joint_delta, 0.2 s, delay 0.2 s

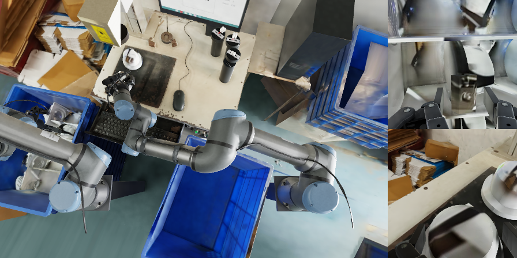R joints -16 -165 -38 -21 50 27, 567 390 61, 77 35 -53, 45 -89 7, 88. L joints -26 -137 -113 -30 87 74, 344 849 -191, -4 -19 -98, -18 -96 20, 49. Camera 70 2 979, 24 0 -97, 1 -100 0

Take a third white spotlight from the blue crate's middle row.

R521588383529491497500 L501489499513497501454
